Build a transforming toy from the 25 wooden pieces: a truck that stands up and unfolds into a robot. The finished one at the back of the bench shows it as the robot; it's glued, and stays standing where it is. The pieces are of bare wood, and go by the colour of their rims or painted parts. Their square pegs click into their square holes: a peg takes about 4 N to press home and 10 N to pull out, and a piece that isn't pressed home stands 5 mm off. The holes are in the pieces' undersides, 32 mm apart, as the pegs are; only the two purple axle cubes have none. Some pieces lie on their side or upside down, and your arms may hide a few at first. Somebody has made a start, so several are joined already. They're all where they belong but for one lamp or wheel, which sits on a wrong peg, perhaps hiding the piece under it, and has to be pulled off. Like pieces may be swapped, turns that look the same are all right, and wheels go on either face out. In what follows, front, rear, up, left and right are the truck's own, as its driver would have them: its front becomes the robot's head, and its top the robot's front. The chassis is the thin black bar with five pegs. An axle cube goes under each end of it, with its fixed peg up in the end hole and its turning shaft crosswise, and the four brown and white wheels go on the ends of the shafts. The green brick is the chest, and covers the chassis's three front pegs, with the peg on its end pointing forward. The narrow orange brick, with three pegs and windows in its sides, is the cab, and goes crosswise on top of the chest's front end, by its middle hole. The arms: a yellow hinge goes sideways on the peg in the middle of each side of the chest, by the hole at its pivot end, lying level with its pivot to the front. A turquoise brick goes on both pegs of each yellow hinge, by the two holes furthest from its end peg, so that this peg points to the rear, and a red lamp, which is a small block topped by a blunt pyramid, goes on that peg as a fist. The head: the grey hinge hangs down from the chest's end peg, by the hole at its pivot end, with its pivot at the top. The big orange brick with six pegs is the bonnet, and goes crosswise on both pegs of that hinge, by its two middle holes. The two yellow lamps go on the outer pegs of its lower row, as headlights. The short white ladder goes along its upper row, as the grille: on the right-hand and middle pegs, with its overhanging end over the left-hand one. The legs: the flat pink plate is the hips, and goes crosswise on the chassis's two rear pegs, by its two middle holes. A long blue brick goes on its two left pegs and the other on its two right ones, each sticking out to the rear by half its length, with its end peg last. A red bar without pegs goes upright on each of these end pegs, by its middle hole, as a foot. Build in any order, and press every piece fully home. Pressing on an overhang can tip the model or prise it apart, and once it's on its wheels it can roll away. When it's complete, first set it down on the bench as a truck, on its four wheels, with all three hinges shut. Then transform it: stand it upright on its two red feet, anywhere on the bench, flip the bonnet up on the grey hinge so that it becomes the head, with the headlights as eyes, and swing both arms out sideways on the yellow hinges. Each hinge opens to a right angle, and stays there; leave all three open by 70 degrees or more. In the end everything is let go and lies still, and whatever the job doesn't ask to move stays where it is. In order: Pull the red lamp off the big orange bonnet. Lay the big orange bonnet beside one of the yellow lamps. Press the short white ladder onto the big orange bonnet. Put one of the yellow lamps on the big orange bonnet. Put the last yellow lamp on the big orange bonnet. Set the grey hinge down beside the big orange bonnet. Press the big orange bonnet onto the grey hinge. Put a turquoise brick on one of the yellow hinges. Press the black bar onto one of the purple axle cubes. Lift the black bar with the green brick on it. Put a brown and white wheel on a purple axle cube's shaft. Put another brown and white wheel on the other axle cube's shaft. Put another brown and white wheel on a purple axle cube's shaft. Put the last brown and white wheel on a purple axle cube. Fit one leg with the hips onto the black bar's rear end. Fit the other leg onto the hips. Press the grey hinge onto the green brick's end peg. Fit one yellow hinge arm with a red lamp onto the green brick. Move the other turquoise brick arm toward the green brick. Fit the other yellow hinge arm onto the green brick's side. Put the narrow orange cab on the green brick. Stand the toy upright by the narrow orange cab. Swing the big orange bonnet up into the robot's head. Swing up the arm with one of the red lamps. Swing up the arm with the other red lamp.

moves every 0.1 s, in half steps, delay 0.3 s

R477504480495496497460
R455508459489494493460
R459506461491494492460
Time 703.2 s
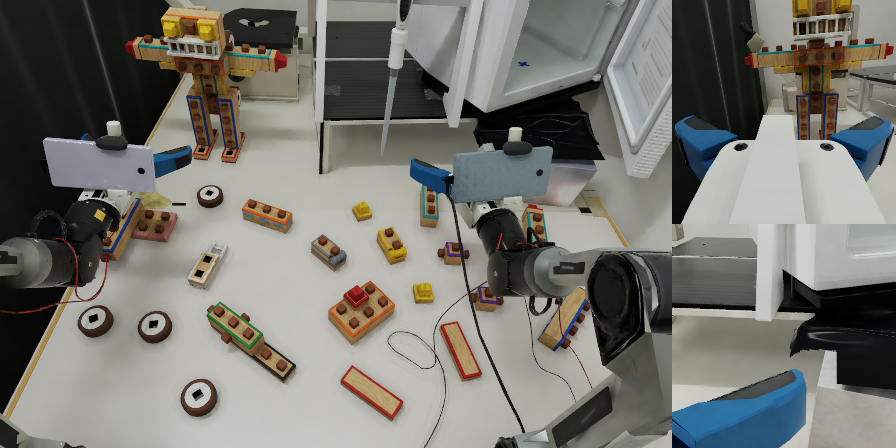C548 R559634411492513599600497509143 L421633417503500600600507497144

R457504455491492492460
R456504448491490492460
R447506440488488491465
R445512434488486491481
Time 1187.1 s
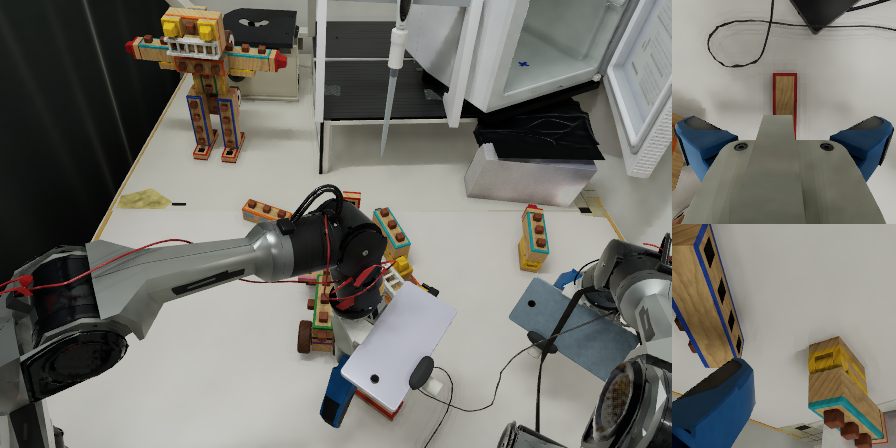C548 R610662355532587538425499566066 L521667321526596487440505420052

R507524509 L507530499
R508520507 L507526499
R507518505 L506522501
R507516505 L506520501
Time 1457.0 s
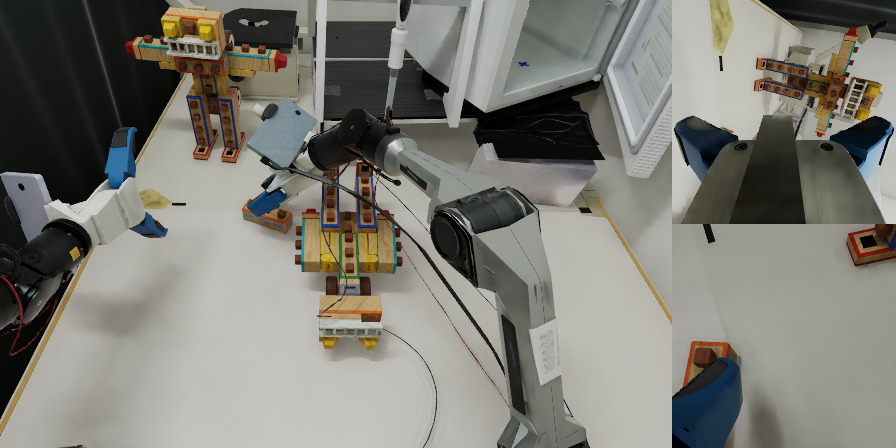C548 R470661408435571527536499593047 L431634392510534594486407535047

hold
hold
R494518502500502500507
R487532506500502500507
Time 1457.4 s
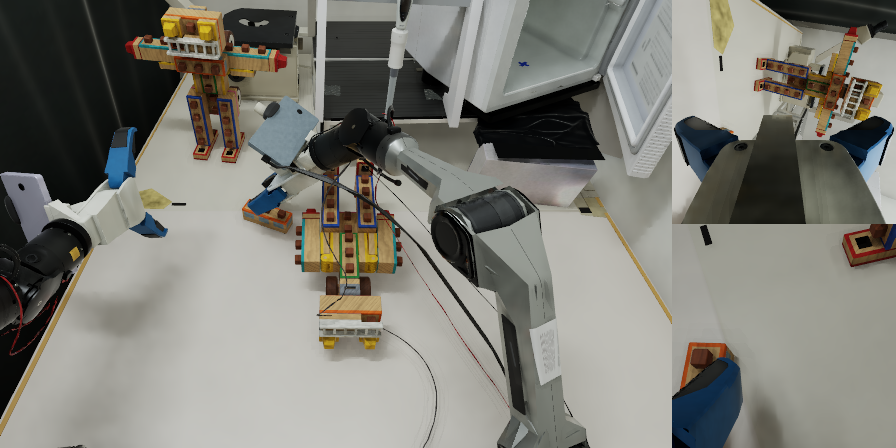C548 R470661408434570527537499593047 L431634392510534594486407535047

R485536504
R486540501
R483538498
R482532496
R483526498
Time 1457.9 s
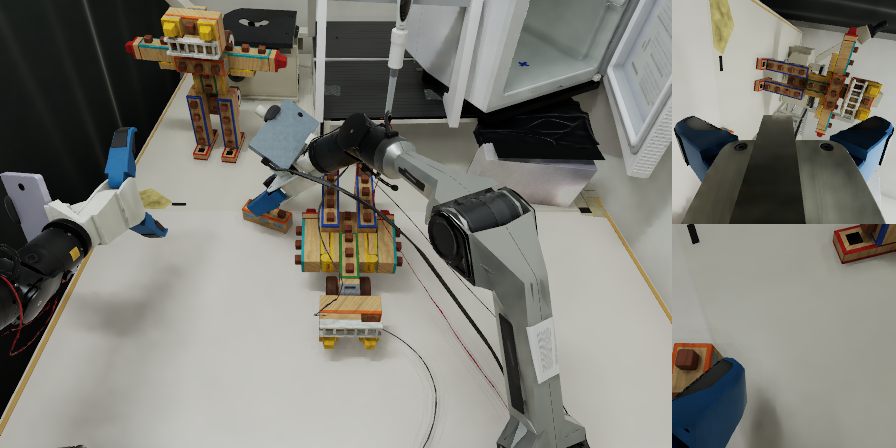C548 R470663410435570529539498592053 L431634392510534594486407535047

R483522498
R484516500
R483514501
R484512502
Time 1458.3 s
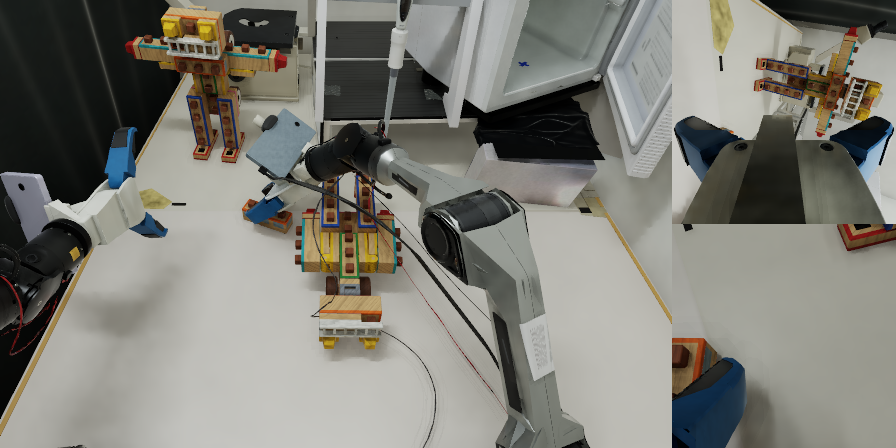C548 R469669410435571528539499592053 L431634392510534594486407535047

R486508501
R487504500
R489500499
R489498499
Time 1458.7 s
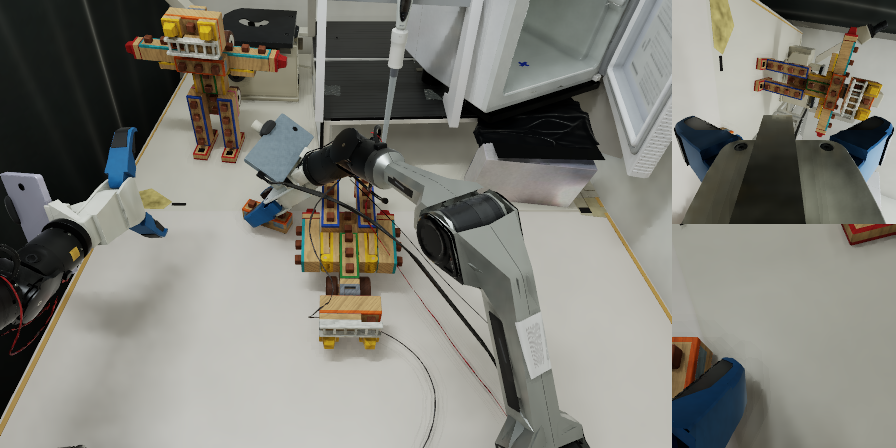C548 R468672411435571528539499592053 L431634392510534594486407535047

R489498499
R489498499
R492498496
R495500497
hold
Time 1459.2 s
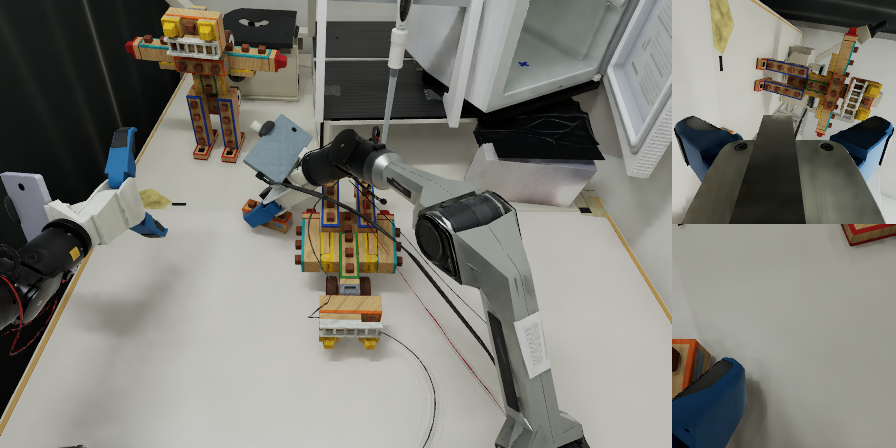C548 R467672411435571528539499592053 L431634392510534594486407535047

hold
hold
hold
R501500502500500500460
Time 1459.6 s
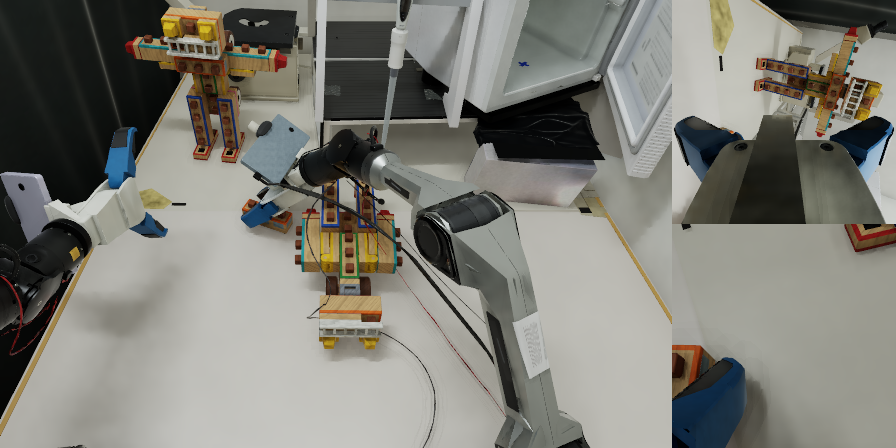C548 R466672410435570528538499592053 L431634392510534594486407535047

R501500502500500500460
R501500502500500500462
R502500499499500498472
R502500499499500498472
R502500499500500500472
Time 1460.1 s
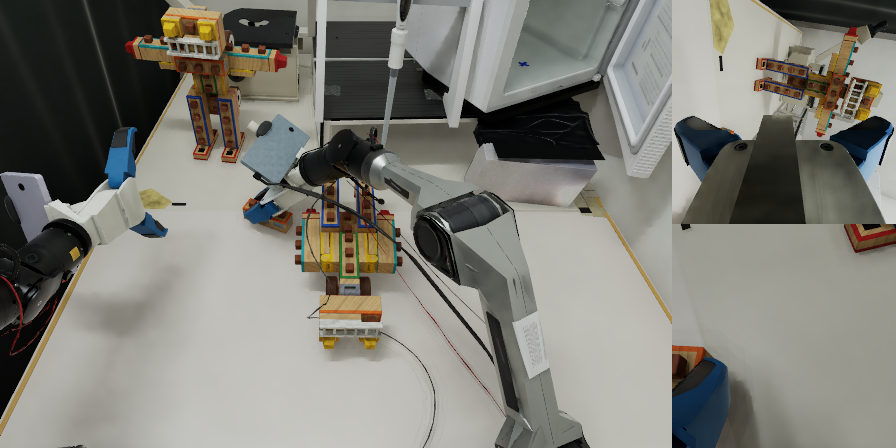C548 R466672410435570528538499592029 L431634392510534594486407535047

hold
hold
R500478497
R500454497
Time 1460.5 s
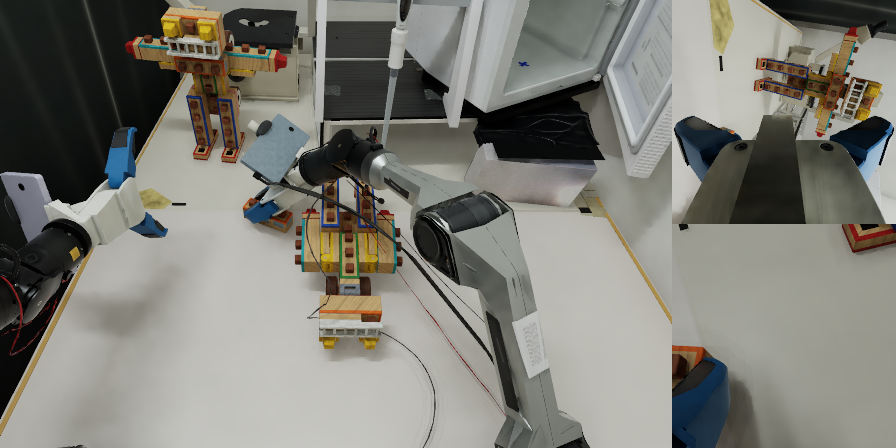C548 R466672411435570528539499592029 L431634392510534594486407535047

R507418489503500500490
R512384486507500502490
R518362478514500504490
R524358469515500503490
R540378451513496500490
R555396437509494498490
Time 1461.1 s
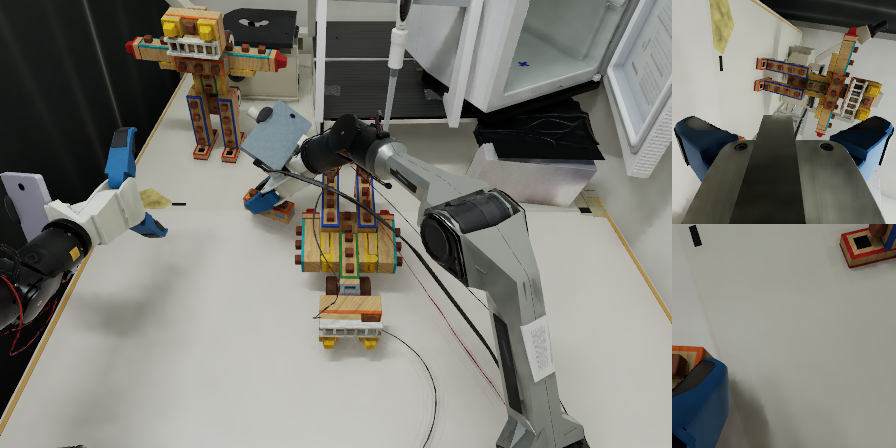C548 R467661410435570529539497592029 L431634392510534594486407535047

R565436431503490495490
R569466433501486492490
R573486440498486491490
R569498436494484492490
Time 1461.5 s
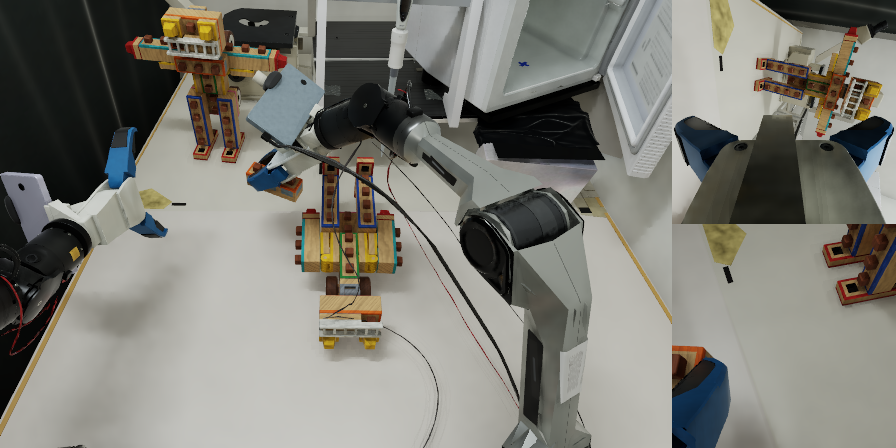C548 R473641402433567533537491593029 L431634392510534594486407535047

R562502431492482493490
R560504427493480495490
R556504423492478496490
R553504422493478498490
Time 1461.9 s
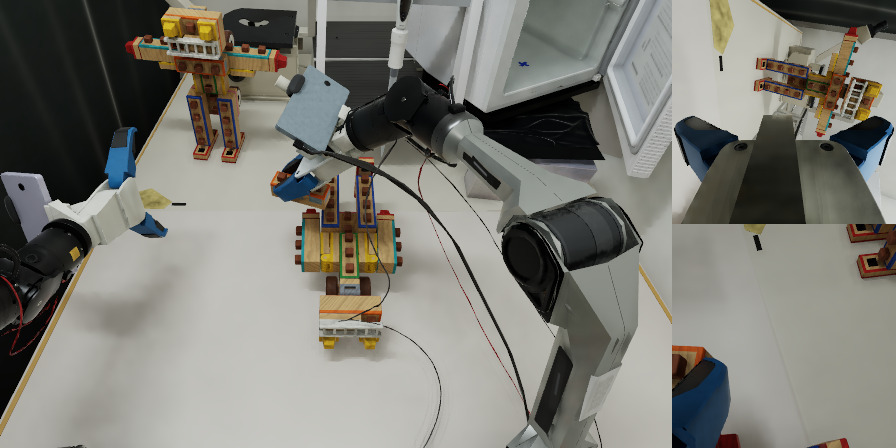C548 R484638393435571527529491595029 L431634392510534594486407535047

R551504419492478499490
R545504419492478503490
R536502423494478505490
R528498432494482505490
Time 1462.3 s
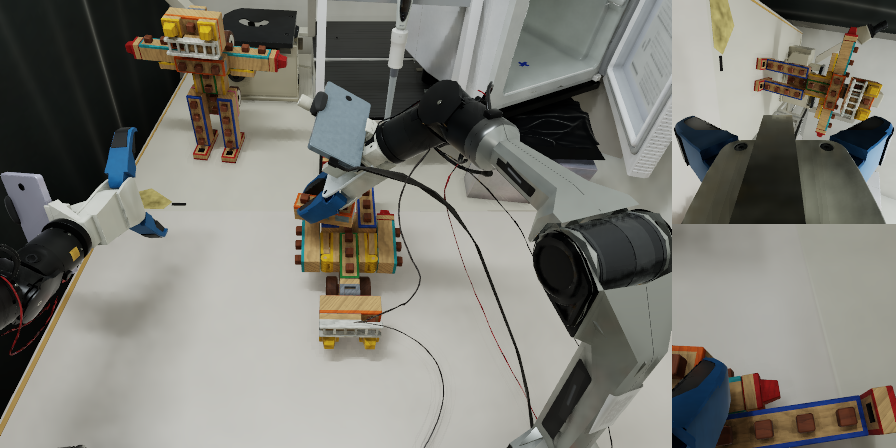C548 R494639381434574517518494598029 L431634392510534594486407535047

R521496443495484504490
R515496455495488504490
R512502463497490505490
R507506469497492505490
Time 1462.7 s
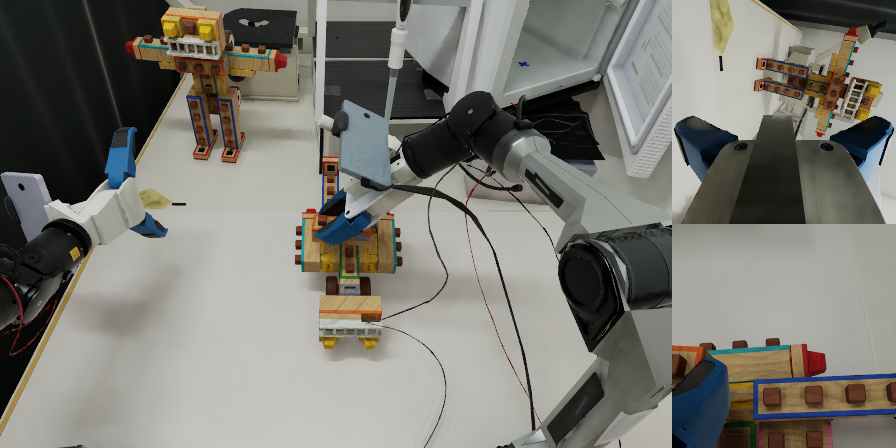C548 R501640371433573508508497600029 L431634392510534594486407535047

R505508473498494504490
R504506476498494504490
R503504478498496504490
R504504479498496504490
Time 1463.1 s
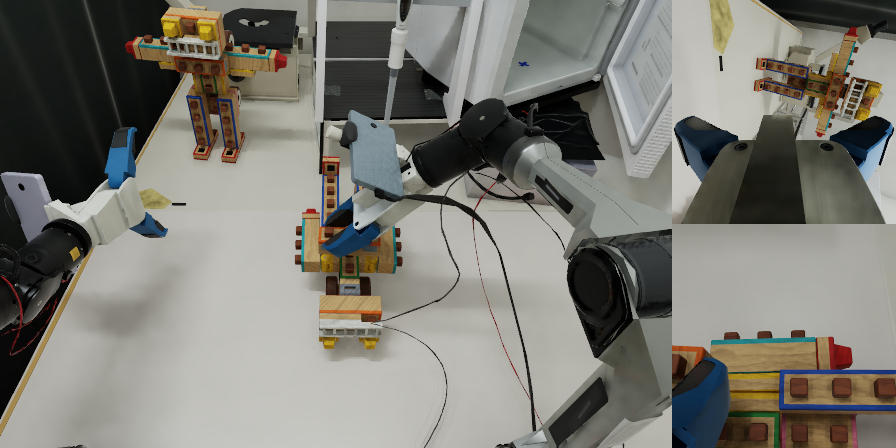C548 R503641367432573504504498600029 L431634392510534594486407535047

R503506478498496504490
R501502482498496504490
R499498486
R500494490
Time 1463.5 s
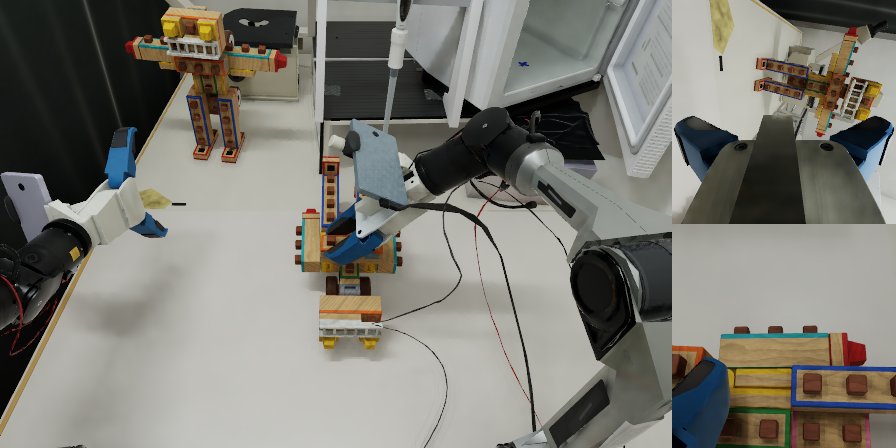C548 R504643364431572502501499600029 L431634392510534594486407535047

R499494488
R499494488
R498496491
R498498494
